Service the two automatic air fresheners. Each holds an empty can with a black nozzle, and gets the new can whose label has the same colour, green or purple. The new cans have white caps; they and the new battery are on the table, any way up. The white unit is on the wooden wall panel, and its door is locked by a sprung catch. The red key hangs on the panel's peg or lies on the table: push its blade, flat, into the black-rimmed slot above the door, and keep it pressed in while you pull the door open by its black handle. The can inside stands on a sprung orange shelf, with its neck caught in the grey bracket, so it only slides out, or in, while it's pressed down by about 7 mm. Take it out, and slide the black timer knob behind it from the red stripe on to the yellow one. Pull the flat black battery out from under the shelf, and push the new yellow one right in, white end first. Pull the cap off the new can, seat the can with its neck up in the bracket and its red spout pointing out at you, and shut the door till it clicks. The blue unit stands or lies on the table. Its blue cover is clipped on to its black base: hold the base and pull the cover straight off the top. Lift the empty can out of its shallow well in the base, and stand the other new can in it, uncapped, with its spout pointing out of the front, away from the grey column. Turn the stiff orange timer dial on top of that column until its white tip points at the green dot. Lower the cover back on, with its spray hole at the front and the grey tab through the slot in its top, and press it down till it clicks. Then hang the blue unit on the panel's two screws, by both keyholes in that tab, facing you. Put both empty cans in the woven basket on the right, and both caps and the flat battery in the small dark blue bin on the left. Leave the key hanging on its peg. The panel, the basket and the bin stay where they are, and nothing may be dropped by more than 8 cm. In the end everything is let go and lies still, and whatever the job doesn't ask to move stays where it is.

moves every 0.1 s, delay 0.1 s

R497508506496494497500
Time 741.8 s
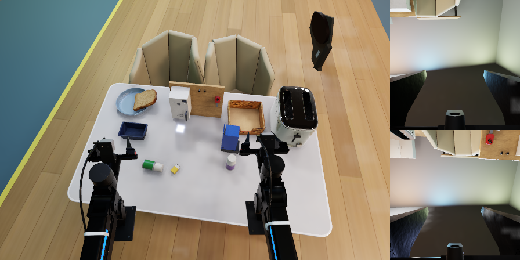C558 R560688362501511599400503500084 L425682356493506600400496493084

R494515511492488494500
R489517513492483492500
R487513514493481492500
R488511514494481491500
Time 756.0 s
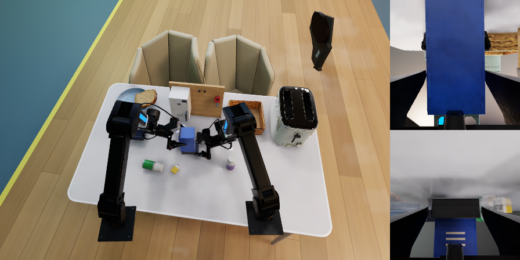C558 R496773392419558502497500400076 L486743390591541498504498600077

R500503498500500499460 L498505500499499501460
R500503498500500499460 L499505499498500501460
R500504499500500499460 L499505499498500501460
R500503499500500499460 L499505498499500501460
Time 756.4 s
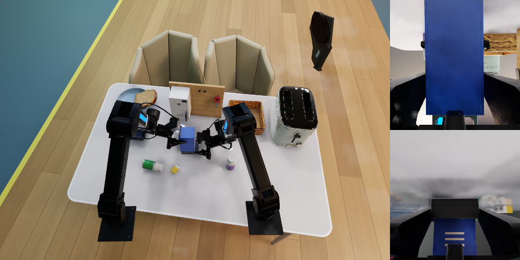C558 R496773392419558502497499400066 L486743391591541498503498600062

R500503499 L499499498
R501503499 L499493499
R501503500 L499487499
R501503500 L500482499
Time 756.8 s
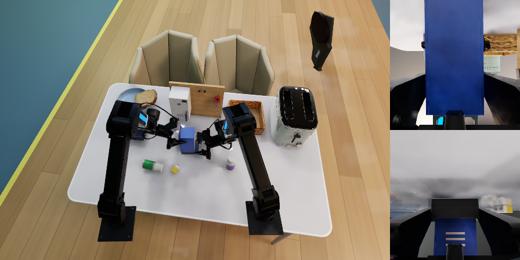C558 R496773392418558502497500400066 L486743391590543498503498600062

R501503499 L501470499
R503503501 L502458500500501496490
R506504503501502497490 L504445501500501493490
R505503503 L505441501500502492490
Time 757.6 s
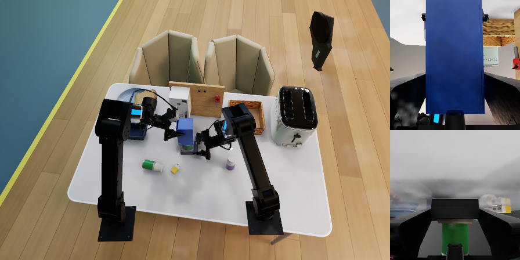C558 R495773391418557502498500400066 L485720390589546499502499600062

R502502501 L504454499500502495490
R502502501 L504453499500502495490
R502502501 L504454498501502495490
R502502501 L502453500502501495490
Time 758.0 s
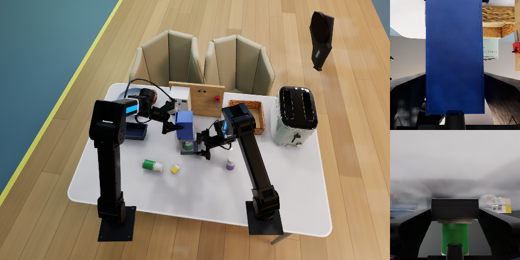C558 R495773391418557502498500400066 L485707390589546498502500600062

R502502501 L500451502502500496490
R502502501 L498452503501499496490
R502502501 L495453506501498496490
R502502501 L491455509500496496490
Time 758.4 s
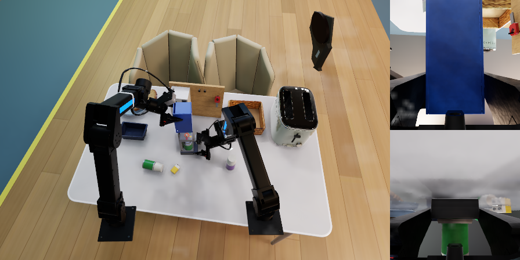C558 R495773391418557502498500400066 L483694392589546501499500600062

R502502501 L490454511501495496490
R502502501 L486467514501494496490
R502502501 L483481517501493497490
R502502501 L483502517501493497490
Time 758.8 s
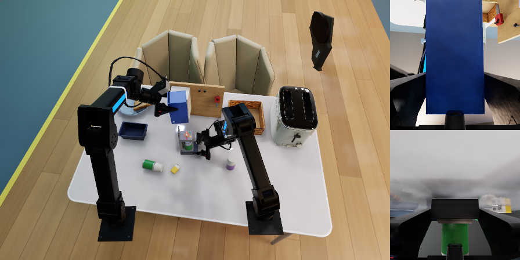C558 R495773391418557502498500400066 L478685397589545508492500600062

R502502501 L486516517502494497490
R502502501 L488524516502494498490
R502502501 L490525514503495498490
R502502501 L492524513504496498490
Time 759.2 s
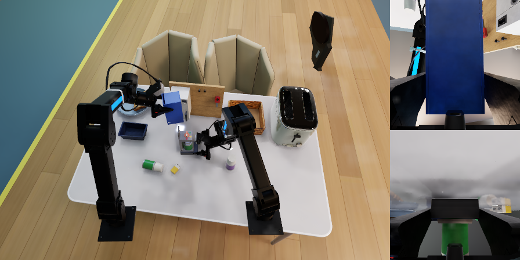C558 R495773391418557502498500400066 L472696403588545516481501598062

R502502501 L492526513504497498490
R502502501 L496516509503498498490
R502502501 L496516508503499498490
R502502501 L496520509504499497490
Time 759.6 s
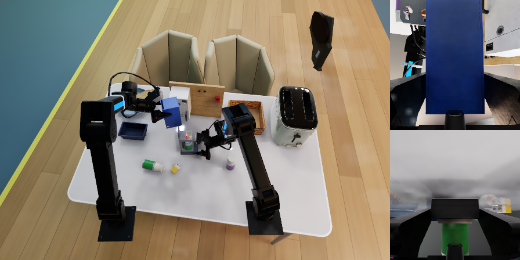C558 R495773391418557502498500400066 L469707406587545520477501597062

R502502501 L495528509503498497490
R502502501 L497517507503499497490
R502502501 L498515508504499498490
R502502501 L498520509504499498490
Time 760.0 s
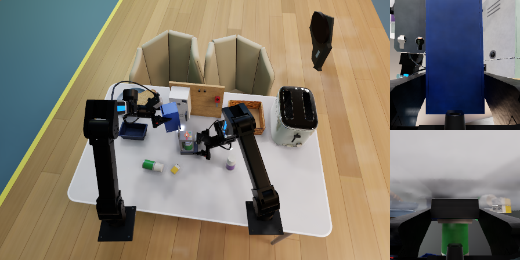C558 R495773391418557502498500400066 L467718408586545523474501596062

R502502501 L496529509503499498490
R502502501 L497519507503499498490
R502502501 L497517508504499498490
R502502501 L497521509504500497490
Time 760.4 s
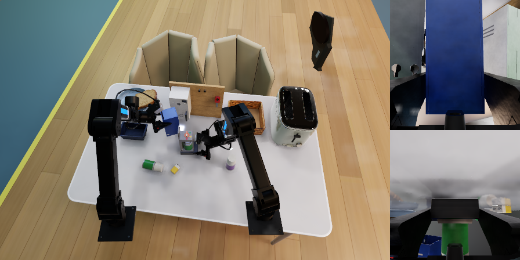C558 R495773391418557502498500400066 L465730409586545526471501596062

R502502501 L496529509503499498490
R502502501 L498517507503500498490
R502502501 L499515509504500498490
R502502501 L499520510505500498490
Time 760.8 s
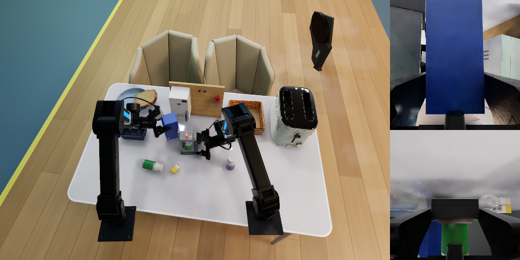C558 R495773391418557502498500400066 L464742410585545527469502595062

R502502501 L498521507504500498490
R502502501 L500513505503500498490
R502502501 L501505507504501498490
R502502501 L500505505503501499490
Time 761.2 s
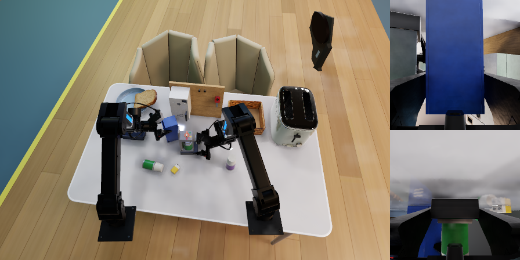C558 R495773391418557502498500400066 L464750412586542528469500595062

R502502501 L499505503
R502502501 L498505502501499501522
R502502501 L498504502500499502522
R502502501 L499503502500499502518
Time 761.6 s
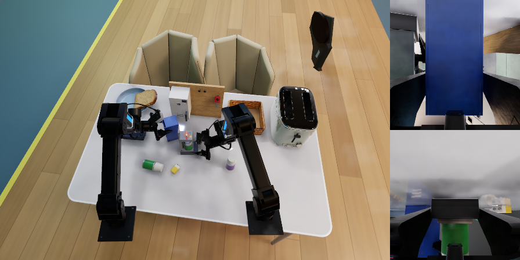C558 R495773391418557502498500400066 L463752412586542529469500595080

R502502501 L500498502
R502502501 L501497502
R502502501 L501497502
R502502501 L500497502
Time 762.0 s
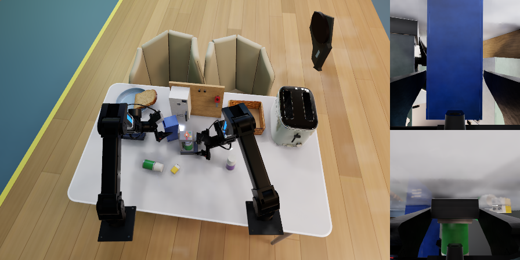C558 R495773391418557502498500400066 L463752412586543529468500595083

R502502501 L492494499
R502502501 L485491495
R502502501 L482490493
R502502501 L489493494
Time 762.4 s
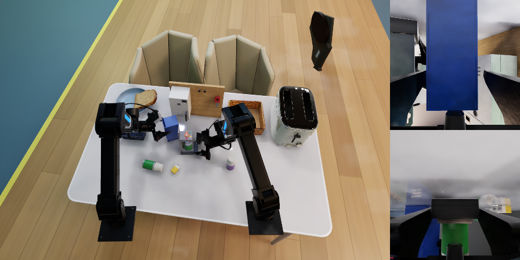C558 R495773391418557502498500400066 L458750412585543530467499595083

R502502501 L494495494
R502502501 L494494494
R502502501 L494493495
R502502501 L493494496
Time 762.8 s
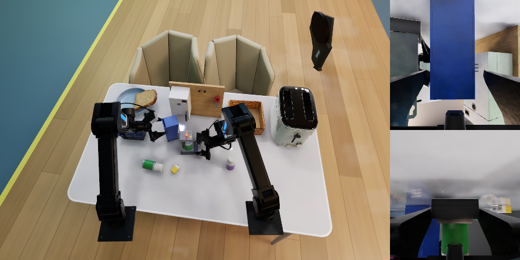C558 R495773391418557502498500400066 L456748410585543529468499595083

R502502501 L494495495
R502502501 L494495495
R502502501 L494494495
R502502501 L496495496
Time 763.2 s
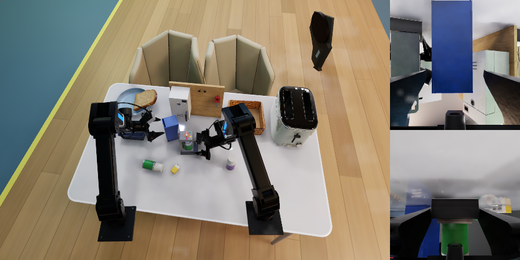C558 R495773391418557502498500400066 L453747410585543529468499595083

R502502501 L499496497
R502502501 L501497497
R502502501 L501497498
R502502501 L501497498
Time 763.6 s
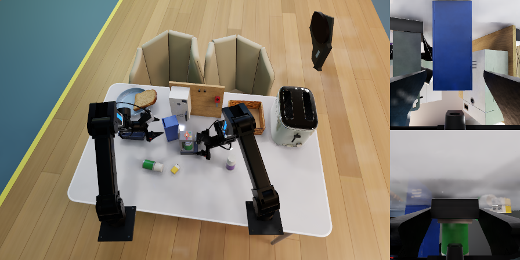C558 R495773391418557502498500400066 L452747409585543529468499595083

R502502501 L501498498
R502502501 L500498499
R502502501
R502502501
